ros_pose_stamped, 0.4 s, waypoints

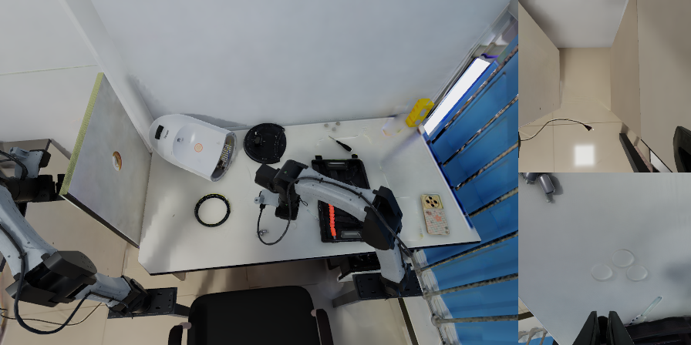R 232 -91 101, -4 -6 -100, 95 -31 -2, 8. L 273 568 300, 47 -1 -88, 0 -100 1, 98. Camera -102 15 956, 51 -2 -86, -6 -100 -1
right_pose: {position: {x: 0.2317, y: -0.0911, z: 0.1013}, orientation: {x: 0.807, y: 0.589, z: -0.036, w: 0.013}}
right_gripper: {position: 0.0081}
left_pose: {position: {x: 0.2728, y: 0.5675, z: 0.3000}, orientation: {x: 0.970, y: 0.003, z: 0.241, w: 0.006}}
left_gripper: {position: 0.0982}

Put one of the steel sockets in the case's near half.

right_pose: {position: {x: 0.2673, y: -0.2597, z: 0.1030}, orientation: {x: 0.763, y: 0.647, z: -0.009, w: 0.004}}
right_gripper: {position: 0.0051}
left_pose: {position: {x: 0.2728, y: 0.5675, z: 0.3002}, orientation: {x: 0.970, y: 0.003, z: 0.242, w: 0.006}}
